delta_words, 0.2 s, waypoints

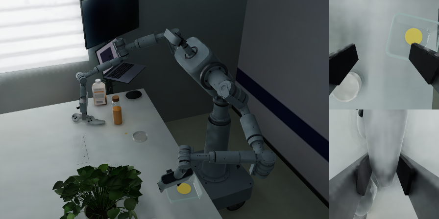R -588 1341 1862, -11 99 -1, -11 0 99, 36. L 24 1197 1070, -20 89 42, 90 -1 44, 88. Base. Head 0 60. Camera 1373, 0 56 83, 100 0 0

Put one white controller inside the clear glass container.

R up 18 tipaway 0 close 36 L right 0 tipaway 0 close 1 B500500500 E500499
